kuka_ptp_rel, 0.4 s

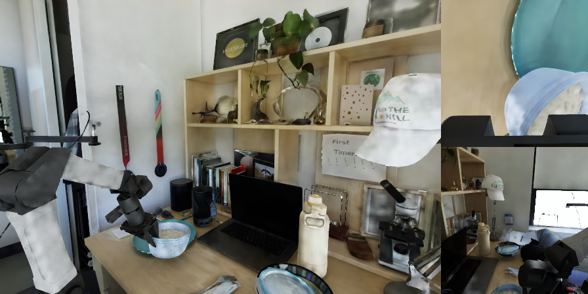R joints 31 81 53 -44 6 -80, 280 99 99, 33 8 -94, 88 33 33, 16. Camera 9 -559 517, 65 75 -13, 76 -65 -1

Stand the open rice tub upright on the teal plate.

PTP_REL {A1 4.55, A2 10.42, A3 2.61, A4 12.61, A5 -1.85, A6 -3.13}
GRIP(0.0)
